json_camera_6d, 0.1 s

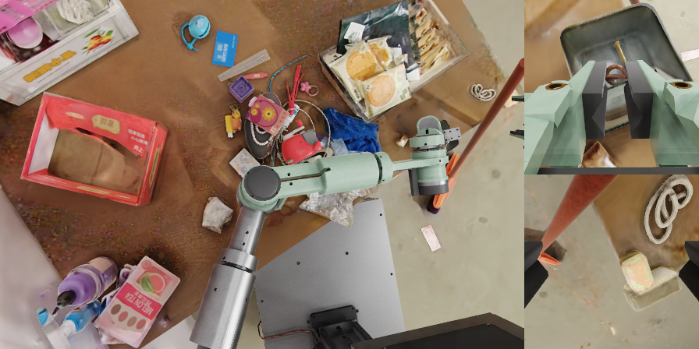R 648 -153 949, -13 -24 96, -13 -96 -26, 75. L 447 -94 947, 47 -10 88, 22 97 0, 11. Camera 960, 9 -2 -100
{"right": {"position": [0.648, -0.153, 0.949], "rotation": [-0.984, 0.155, -0.091, -0.127, -0.958, -0.257], "gripper": 0.075}, "left": {"position": [0.447, -0.094, 0.947], "rotation": [0.856, -0.198, -0.477, 0.224, 0.975, -0.004], "gripper": 0.011}}

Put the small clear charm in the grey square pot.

{"right": {"position": [0.648, -0.152, 0.949], "rotation": [-0.984, 0.153, -0.091, -0.125, -0.958, -0.258], "gripper": 0.075}, "left": {"position": [0.453, -0.094, 0.959], "rotation": [0.856, -0.199, -0.477, 0.220, 0.975, -0.012], "gripper": 0.007}}
